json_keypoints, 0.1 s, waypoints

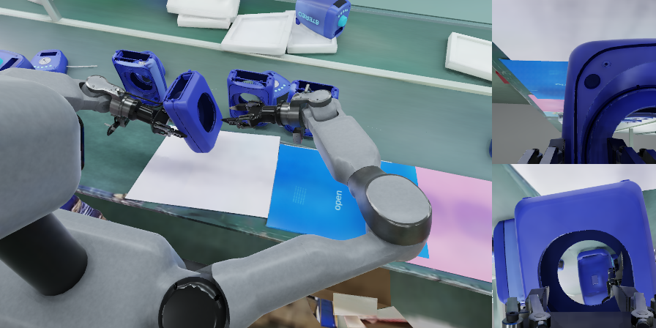R 543 -93 221, 11 93 -36, -98 16 11, 60. L 476 13 177, 1 -95 -32, 100 2 -4, 34. Camera -21 -282 860, 52 12 -84, 24 -97 1
{"right": {"points": [529.7, -204.4, 263.4, 582.7, -99.7, 216.0, 504.1, -86.6, 225.1]}, "left": {"points": [475.1, 126.8, 215.1, 503.2, 13.6, 176.0, 449.3, 12.4, 178.1]}}

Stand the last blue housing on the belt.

{"right": {"points": [524.7, -261.3, 294.4, 592.7, -159.7, 245.8, 487.2, -141.0, 256.6]}, "left": {"points": [513.8, 134.4, 200.9, 561.9, 35.1, 152.6, 543.2, 28.0, 152.8]}}
